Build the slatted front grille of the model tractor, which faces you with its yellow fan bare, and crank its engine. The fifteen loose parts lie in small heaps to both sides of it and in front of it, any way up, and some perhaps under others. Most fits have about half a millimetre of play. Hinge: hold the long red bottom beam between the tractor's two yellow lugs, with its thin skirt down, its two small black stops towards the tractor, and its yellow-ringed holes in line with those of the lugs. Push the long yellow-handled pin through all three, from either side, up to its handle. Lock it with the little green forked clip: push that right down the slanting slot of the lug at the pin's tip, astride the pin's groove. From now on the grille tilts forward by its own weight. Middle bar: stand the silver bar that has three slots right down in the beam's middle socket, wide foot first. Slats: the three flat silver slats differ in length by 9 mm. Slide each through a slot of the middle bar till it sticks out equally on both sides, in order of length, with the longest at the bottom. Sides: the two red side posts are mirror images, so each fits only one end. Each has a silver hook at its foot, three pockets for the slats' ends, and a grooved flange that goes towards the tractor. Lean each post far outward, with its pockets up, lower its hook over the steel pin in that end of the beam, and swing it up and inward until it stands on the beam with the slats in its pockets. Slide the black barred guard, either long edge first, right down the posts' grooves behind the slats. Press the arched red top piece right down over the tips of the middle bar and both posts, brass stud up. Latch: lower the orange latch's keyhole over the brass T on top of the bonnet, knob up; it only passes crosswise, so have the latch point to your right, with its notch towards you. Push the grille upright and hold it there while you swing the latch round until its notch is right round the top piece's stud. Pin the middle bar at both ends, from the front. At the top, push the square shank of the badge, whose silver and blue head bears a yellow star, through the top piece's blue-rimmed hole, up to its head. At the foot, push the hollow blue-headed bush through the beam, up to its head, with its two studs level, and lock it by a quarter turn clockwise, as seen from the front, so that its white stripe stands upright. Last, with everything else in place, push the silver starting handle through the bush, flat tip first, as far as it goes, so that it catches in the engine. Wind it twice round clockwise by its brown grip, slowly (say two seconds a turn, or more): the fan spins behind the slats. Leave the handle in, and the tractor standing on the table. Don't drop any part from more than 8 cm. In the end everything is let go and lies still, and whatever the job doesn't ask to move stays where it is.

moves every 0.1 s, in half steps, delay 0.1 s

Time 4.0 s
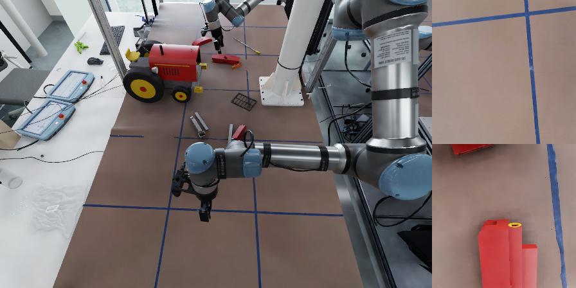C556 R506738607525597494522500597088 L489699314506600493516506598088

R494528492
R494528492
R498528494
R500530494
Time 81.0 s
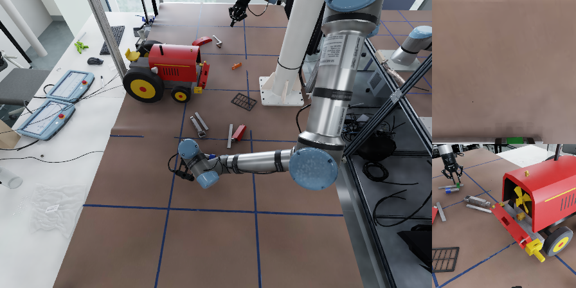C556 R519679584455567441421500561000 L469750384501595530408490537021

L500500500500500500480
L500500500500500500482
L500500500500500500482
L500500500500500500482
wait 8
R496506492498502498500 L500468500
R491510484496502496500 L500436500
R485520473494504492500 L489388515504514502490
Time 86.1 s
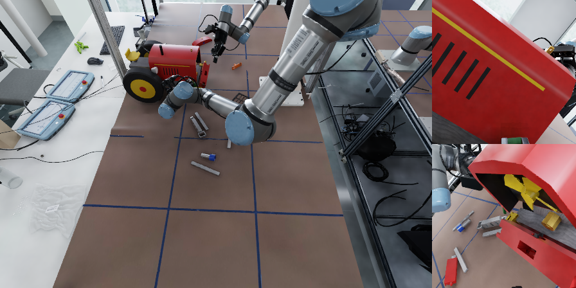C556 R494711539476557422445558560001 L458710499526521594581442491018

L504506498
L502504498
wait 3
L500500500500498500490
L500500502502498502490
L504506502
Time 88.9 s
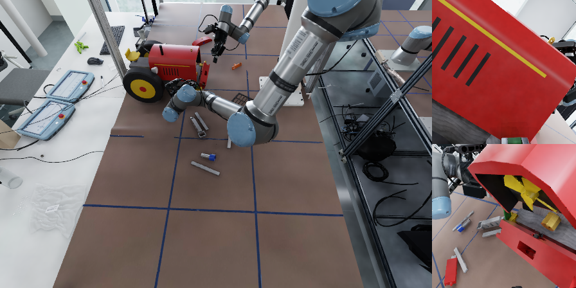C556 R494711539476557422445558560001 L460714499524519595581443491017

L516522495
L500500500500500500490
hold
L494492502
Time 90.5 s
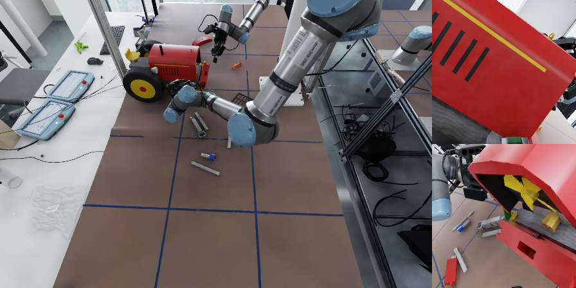C556 R494711539476557422445558560001 L461715499524520595582444491017

L508512498
L508512500
L500500500
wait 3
L500498500504498498490
L498498498508498496490
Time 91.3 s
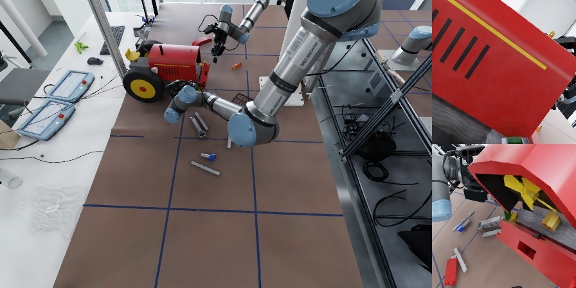C556 R494711539476557422445558560001 L462716499524520595582444491017

L500500498508498496490
L504504500508498498490
L508508500
L508510500
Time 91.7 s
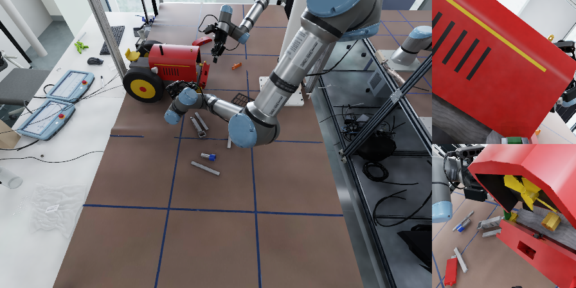C556 R494711539476557422445558560001 L461715499523516596582443490017

L510512500
L508512500
L508512500
L508512500
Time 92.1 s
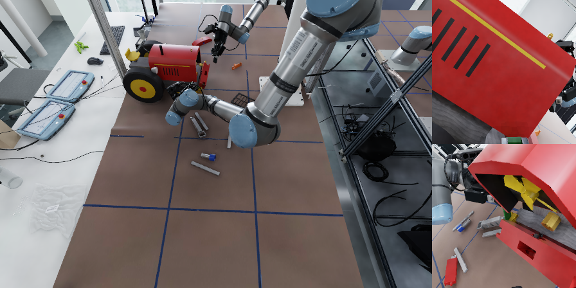C556 R494711539476557422445558560001 L462716499523516596582443490017

L508510500
L508510500
L508510500
L508510500
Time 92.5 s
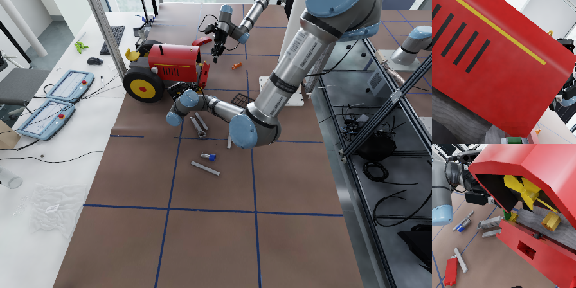C556 R494711539476557422445558560001 L463717499523516596582443490017

L508510500
L508512500
L508512500
L508512500
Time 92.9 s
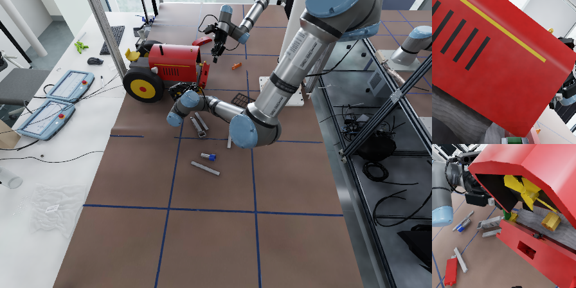C556 R494711539476557422445558560001 L463718499523516596582443490017

L506510500
L506508500
L504506500
L504504500
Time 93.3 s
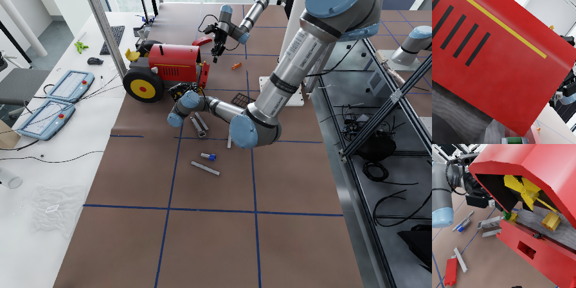C556 R494711539476557422445558560001 L464719499522515596582443490017

L504504500
L504504500
L504504500
L504504500
L504504500
L502504500500500498514
L502504500500500498511
L502504500498500498511
L504504500498500500511
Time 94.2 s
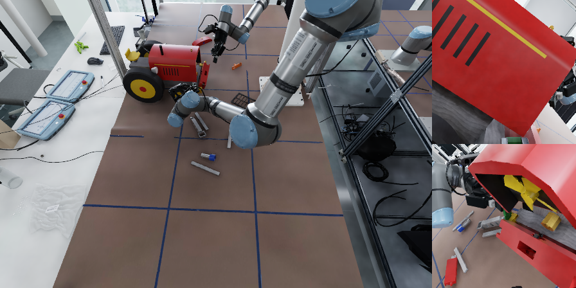C556 R494711539476557422445558560001 L464719499522515596581443490017

L504504500498500500510
hold
hold
hold
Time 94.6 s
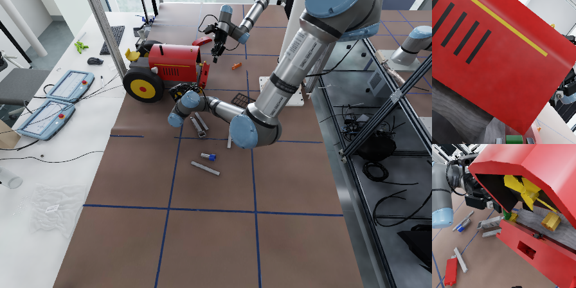C556 R494711539476557422445558560001 L464719499522516596581443491028

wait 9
L490494468
L483488437
L503484392489504483500
L525478359476510465500
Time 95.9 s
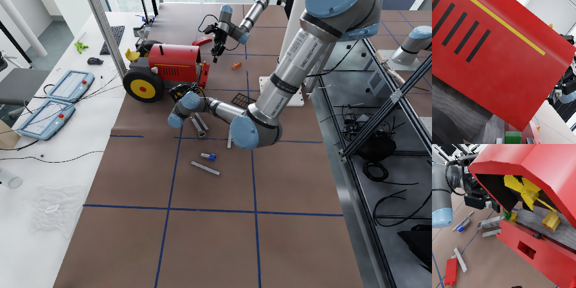C556 R494711539476557422445558560001 L463719494523516596581442491028

L557474351456522452500
L581470354437532445500
L577470358420542456500
L567472363408548466500
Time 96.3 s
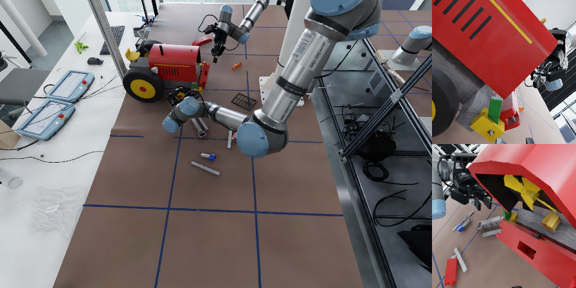C556 R494711539476557422445558560001 L471716477537528589567426495028

L533476356399552489500
L501478352396554507500
L457472348399554529500
L420468344404556543500
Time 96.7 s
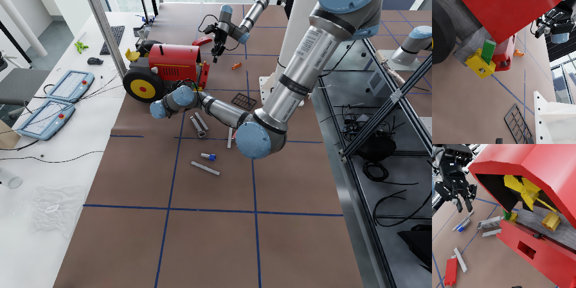C556 R494711539476557422445558560001 L476713460557557560564424512028

L380460348411558558500
L353452351419560568500
L329438364428566574500
L314426377436570575500
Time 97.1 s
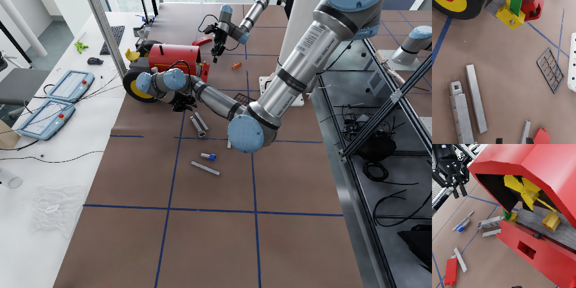C556 R494711539476557422445558560001 L462709442550585520583447517028

L311416399445580573500
L312408419453588568500
L327412444461596558500
L342416464464604550500
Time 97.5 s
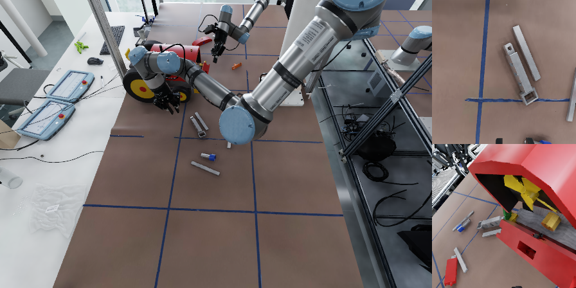C556 R494711539476557422445558560001 L441700430523596487597476494028

L369432488470610536500
L392448505473614523500
L425474524476618507500
L450494537480620497500
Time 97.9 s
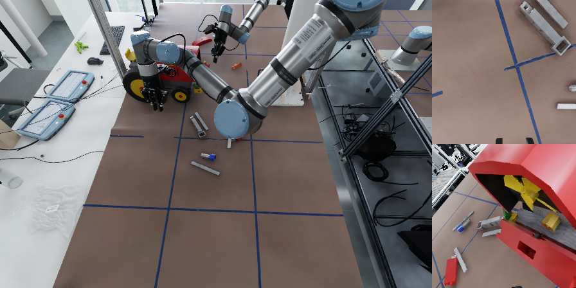C556 R494711539476557422445558560001 L425693428499595470587486453028

L476516545483620485500
L497532552485620479500
L519550557487618471500
L537564558488616465500
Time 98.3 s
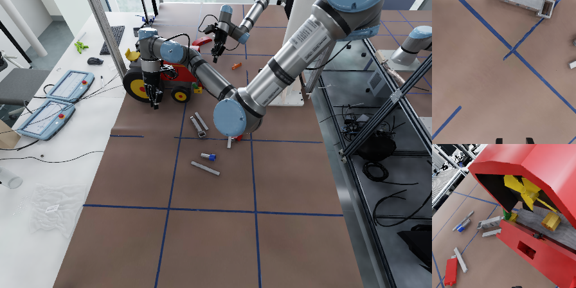C556 R494711539476557422445558560001 L423695434489594466553477418028

L557580555490614460500
L571590555494614456500
L587598554496614452500
L597602553498612450500
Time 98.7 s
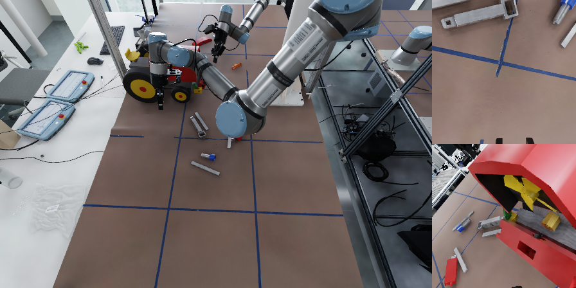C556 R494711539476557422445558560001 L429705440489594468505469405028

L611606551501612448500
L619608550503610446500
L628610548507610446500
L636612543509608443500
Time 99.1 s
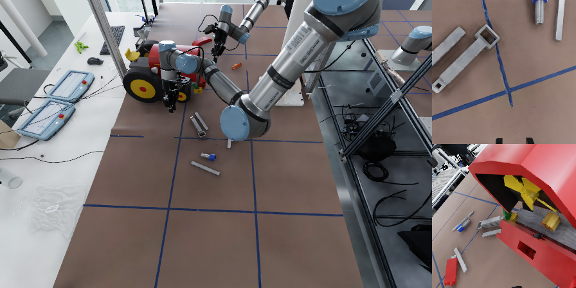C556 R494711539476557422445558560001 L443718446496596472455473415028

L646618539511608443500
L652624535513606443500
L621620518512580457500
L586614504509554472500
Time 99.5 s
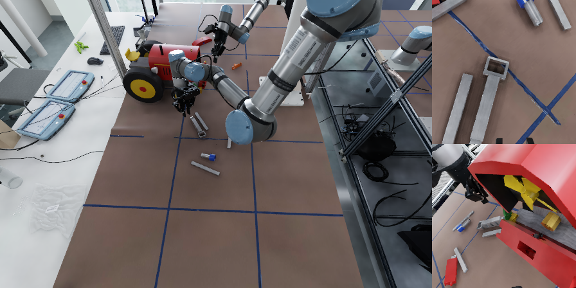C556 R494711539476557422445558560001 L460732451507597476419492442028

L552584495505530484500
L528556493504516492500
L514532495502508496500
L508516498
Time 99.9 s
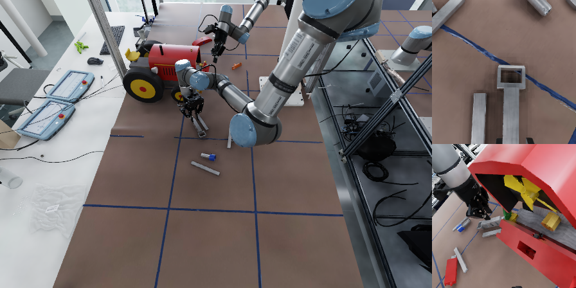C556 R494711539476557422445558560001 L466742451511597477412499453028

L504508498
L502504498
hold
hold
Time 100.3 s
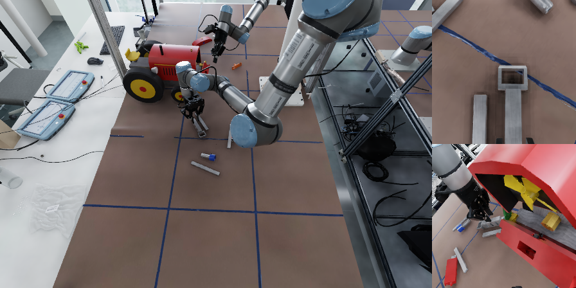C556 R494711539476557422445558560001 L466743451511597477411499454028

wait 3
L504500494
L505502488
L509504484
L511504479
L511506479
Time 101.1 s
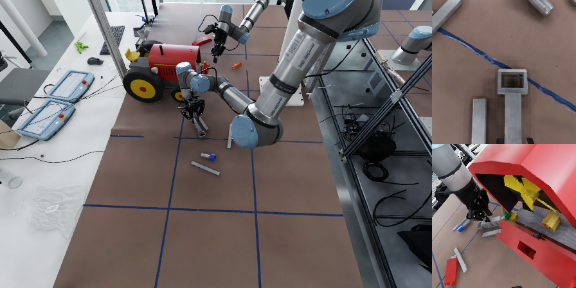C556 R494711539476557422445558560001 L467743449511597477411499454028

L511510479
L509514482
L509518486
L507522488
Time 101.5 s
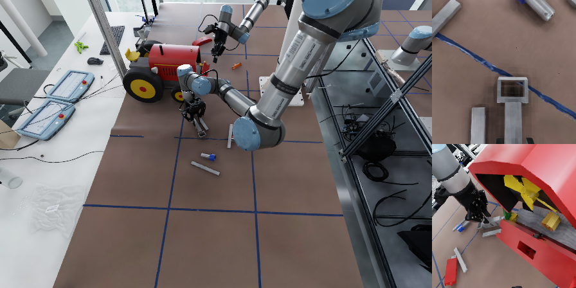C556 R494711539476557422445558560001 L468745446511597477411499454028

L506524490
L504526492
L504528492
L504528494
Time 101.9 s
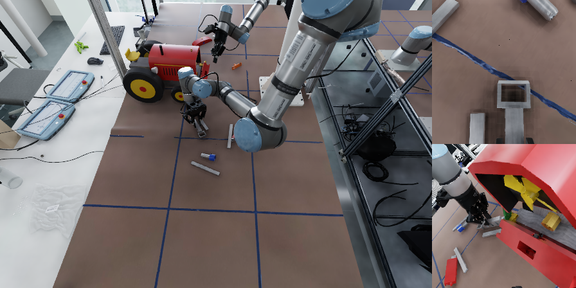C556 R494711539476557422445558560001 L469748445511597477411499454028

L504528494
L502524494
L502522496
L500514496
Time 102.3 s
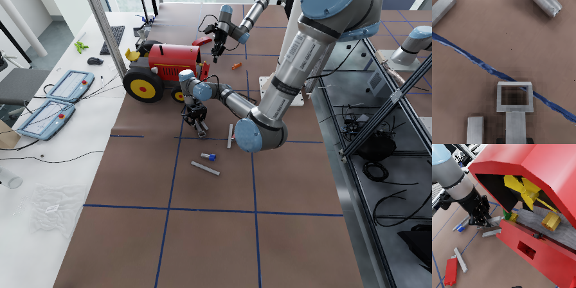C556 R494711539476557422445558560001 L469751444511597477411499454028

L500510498
L500506498
hold
hold
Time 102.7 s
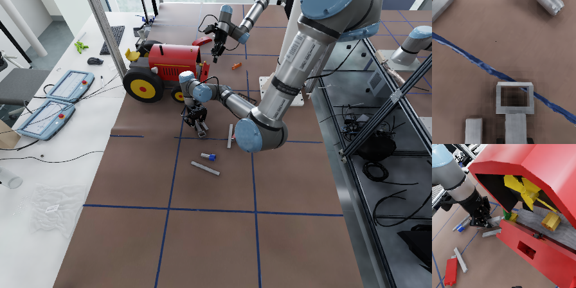C556 R494711539476557422445558560001 L469752444511597477411499454028

hold
hold
L500500500500500500472
L500500500500500500472
L500498500500500500472
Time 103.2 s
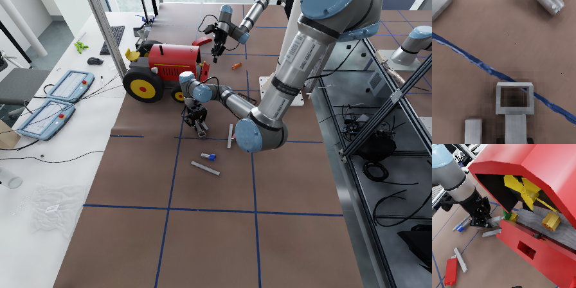C556 R494711539476557422445558560001 L469752444511597477411499454028

hold
L500498500500500500479
L500500500500500500479
L500500500500500500479
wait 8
R508486498503508488532 L500466500
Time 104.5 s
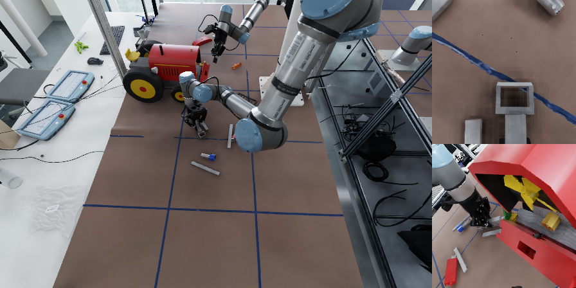C556 R494711539476557422445558560001 L469752444511597477411499454022

R514470495507516476532 L500434500
R526444491510528457532 L513394523506506508490
R535426488513536441532 L526364547513512515490
R541410488515544431521 L552360586525520527490
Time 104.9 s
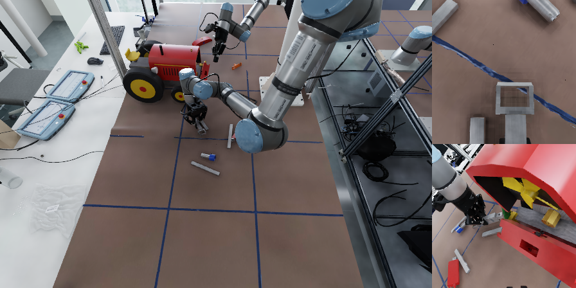C556 R496706538477562425457562565027 L470744446510597478411499455022

R545402488516550425505 L572366615534528536490
R545396488518554423500 L589376640544532542490
R547394488518558421500 L598382655552532545490
R547394488518560423500 L602384665560530545490
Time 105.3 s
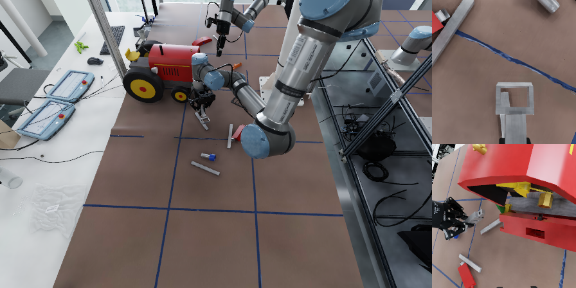C556 R501695536484574434492565575032 L479728460493599492407491465022

R547396488518562425500 L604384669566526543490
R547396488520564427500 L607384671572522539490
R547396488520566427500 L608382671576518534490
R547396488523566429500 L608382671582514530490
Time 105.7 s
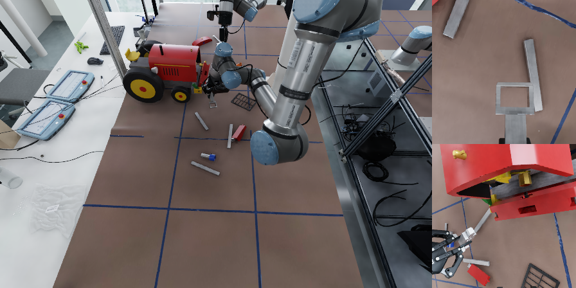C556 R507683534493582444532555577032 L491715480476595521406482472022

R545398488523568431500 L608382669585510526490
R545398488523570433500 L610382669589506520490
R545398486525570435500 L610382669593502515490
R545398486525572437500 L610380667594498507490
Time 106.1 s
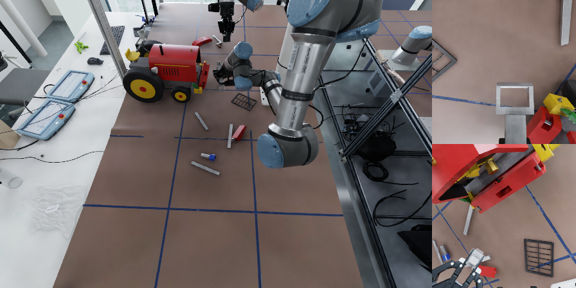C556 R512671532503588452566534567032 L504702501468578553406483470022

R545400486525572437500 L610380667596496501490
R539412488523564445500 L595398642584494498490
R534426490520554455500 L580412620572494496490
R524448493515538469500 L556440581550496496490
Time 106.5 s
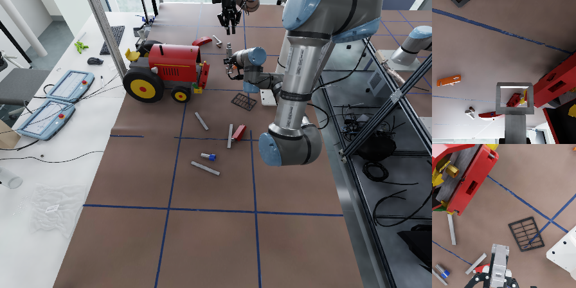C556 R517660531513590459588508547032 L516688520466553578407494464022

R514466497509524482500 L535462550532498496490
R508480498504512490500 L519480527518498497490
R502490500502506496500 L509490514508500500490
R500494500 L504496506
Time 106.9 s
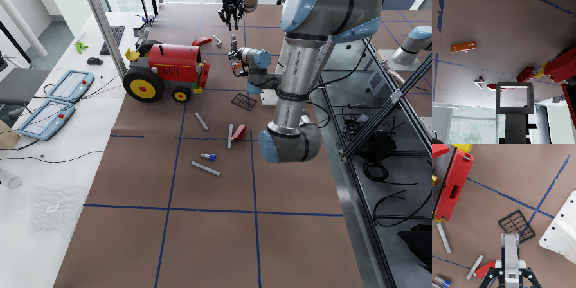C556 R519656530516591461592500539032 L520684525466543584407500462022

L502498504
hold
hold
hold
